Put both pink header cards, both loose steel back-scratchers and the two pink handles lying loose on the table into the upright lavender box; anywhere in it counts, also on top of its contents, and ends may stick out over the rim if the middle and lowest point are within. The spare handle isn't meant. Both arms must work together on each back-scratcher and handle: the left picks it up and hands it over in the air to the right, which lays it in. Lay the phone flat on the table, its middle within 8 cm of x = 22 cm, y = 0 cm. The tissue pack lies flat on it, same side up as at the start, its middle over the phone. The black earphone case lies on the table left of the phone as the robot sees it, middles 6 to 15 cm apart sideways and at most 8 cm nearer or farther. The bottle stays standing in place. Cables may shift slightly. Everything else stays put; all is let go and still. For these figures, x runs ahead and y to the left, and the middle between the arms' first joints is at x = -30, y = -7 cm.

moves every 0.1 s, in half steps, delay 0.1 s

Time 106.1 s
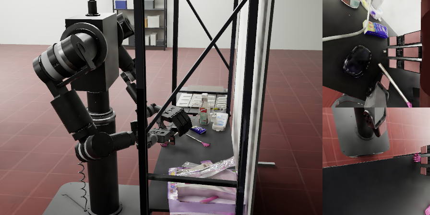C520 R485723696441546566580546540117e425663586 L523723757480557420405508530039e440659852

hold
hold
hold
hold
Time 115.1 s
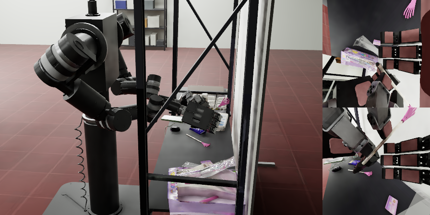C520 R564666692584471546542589481015e437648636 L553675696569469435451414489005e436653773

R500500500500500500493
R500500500500500500493
R500500500500500500505
hold
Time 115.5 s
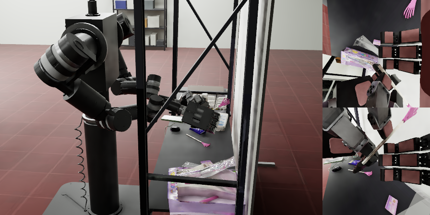C520 R564666692584471546542589480004e438648636 L553675696569469435451414489005e436653773

R500500500500500500505
Re509502492
Re509502492
hold
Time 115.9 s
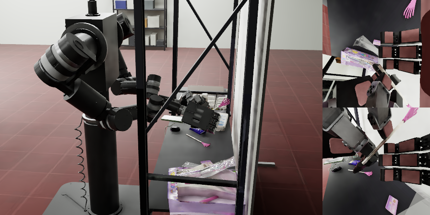C520 R564666692584471546542589481005e438649635 L553675696569469435451414489005e436653773

hold
hold
hold
hold
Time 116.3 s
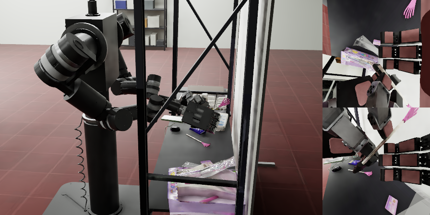C520 R564666692584471546542589480005e438649635 L553675696569469435451414489005e436653773

hold
hold
L500500502500500500518
L500500502500500500518
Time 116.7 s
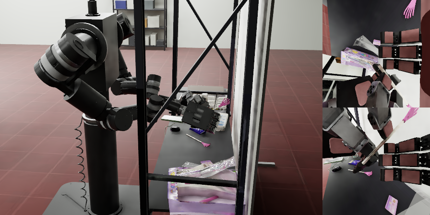C520 R564666692584471546542589480005e438649635 L553675696569469435451414489011e436653773

L500500500500500500519
L498500500500500500513e522508520
R499498496 L497492537500500502505e513524546
R498496490e509506482 L498484572
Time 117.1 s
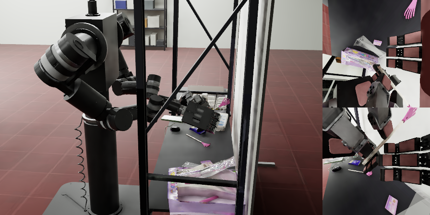C520 R564666691584471546542589480005e438649634 L552675697569469434451414489037e437654776

R489494453498502502500e494522460 L493504579516502499500
R480488420495502503500 L490520573532504496500
R475498395482508512500 L487532566542506494500e509522564
R474504383467512519500 L484544562552510494500e515520562
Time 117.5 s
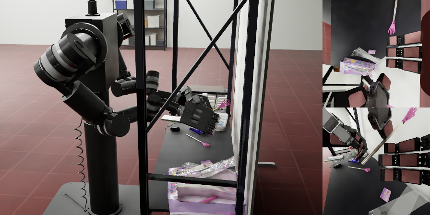C520 R561665679585476546539589475005e436653627 L551676713567480428449418475037e435659787

R474506381462514524500 L486544562556510493500
R474508379460516526500 L486546562556508493500
R474516383462516526500e500498502 L486548562555508491500
R477522384465514528500e504498499 L486548562555508491500
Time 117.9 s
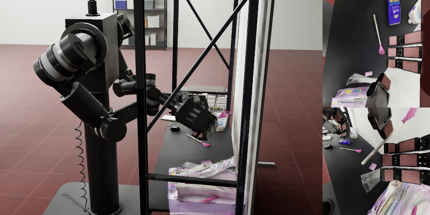C520 R555667653592506539518582446005e435654624 L549686727561509422441438447037e436662797

R477538388471514528500 L486548562556508493500
R480548390477514529500 L486548562555506491500
R480560392480512531500 L484550562555506489500
R483562393480512531500 L484550562555506489500
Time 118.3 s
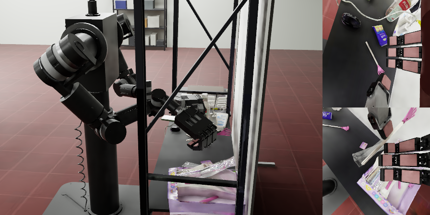C520 R550676629590534526494570428005e438654622 L547695741559537428435470430037e435664805

R483564393480512531500 L484550564555504489500
R483564395482512530500 L485550566555504489500
R484564411485510526500e516496487 L492554551543504491500
R487562427486508521500e511496492 L499560535529502494500
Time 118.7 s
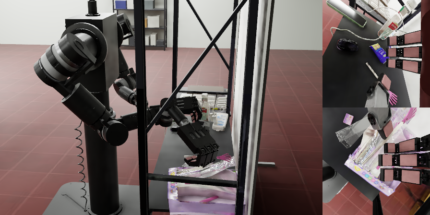C520 R546690607581557512474555421005e442654617 L544706754561558446431505428037e434665810

R490562451493504514500 L504550518514500497500e501498484
R496558470497502505500 L506540507e497498476
R496552482 L501524504
R496544489 L501506504
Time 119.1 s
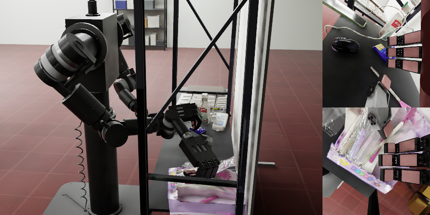C520 R544703597577563507467549419005e443654615 L545715757562562451430513429037e435665807

R497522495498500502519 L501500504
R498506498498500502519 L499500504
R500500500500500500517 L499500504e489500496
R500498500500500500511 Le486500493
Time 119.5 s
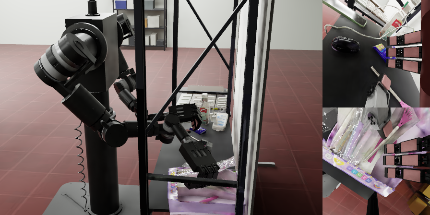C520 R544707596576564506467548419028e443654614 L545715757562562451431513429037e435665806

R497468505
R492438510
R493424528501494496500
R492420542502490491500
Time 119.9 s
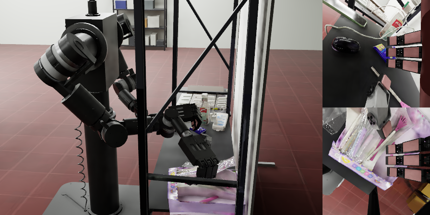C520 R543698598576564507468547418035e442654615 L545715757562562451431513429037e434665806

R494436571501478484514
R497452596502466477514
R494466611501460473517e421526512
R495472619500456471512e419524504
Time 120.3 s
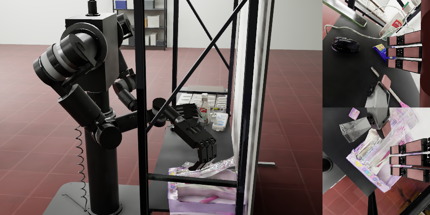C520 R542685615582553523492551414054e433657617 L545715758562562451431513429037e433665805

R488486623503456475515
R485494619503456477511
R481510616505458483512
R474522615507460486508e454512483 Le491500494
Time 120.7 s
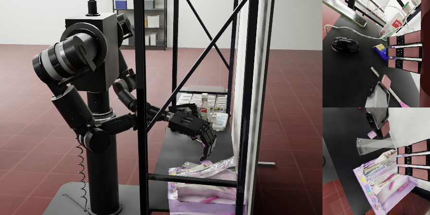C520 R541681642578536552530552420077e419662614 L545715758562562451431513429037e433665805

R472528616510460488511e460508486 Le491500494
R470536616509460492508
R470534614508460490511
R472532614508460490508
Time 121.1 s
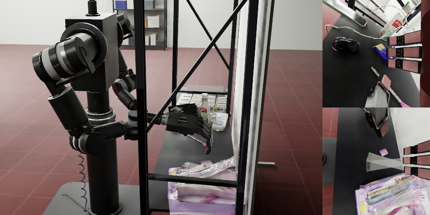C520 R535687668561524576557554438093e414664609 L544716757562562451431513429037e432665805

R474534613506460491512e518502480
R474532615508460488509e530498488
R475536609509462492511
R478538602507462494508
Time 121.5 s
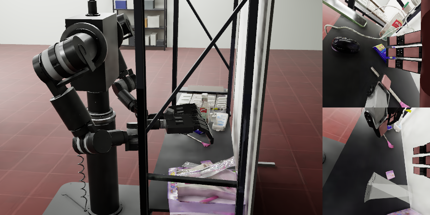C520 R529694694536512592576553463111e420664604 L545715758562562451431513429037e432665805

R480542592506460499500
R484548581504460501500e570480502
R488552572503462505500e568474515
R488558564502464510500
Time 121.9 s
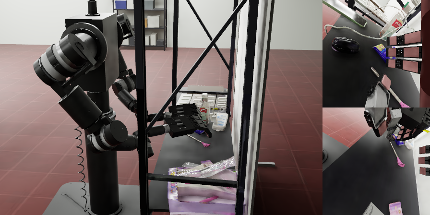C520 R524703714507505600582556491116e435660603 L545715758562562451431513429037e432665805

R493540548501472506500
R498530531496482503500
R499514516498492500500
R501502504
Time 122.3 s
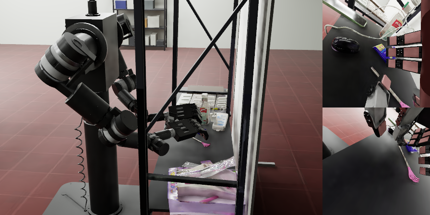C520 R522711723489504599580560506116e445655608 L545715758562562451431513429037e432665805

hold
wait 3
R496510503 L500512500500502500500
R493522504 L502524500500504500500
R491526506 L502526502502504500500
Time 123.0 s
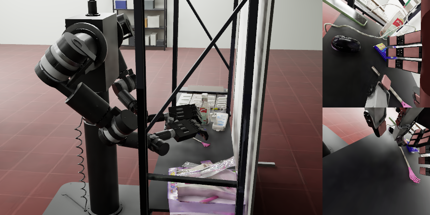C520 R522713724489504599580560506116e445655609 L545717757561561450430513430037e433664805

R491526506 L502528500502504500500
R493514504 L500522500
R496504501 L500514500
L500506500e493498487
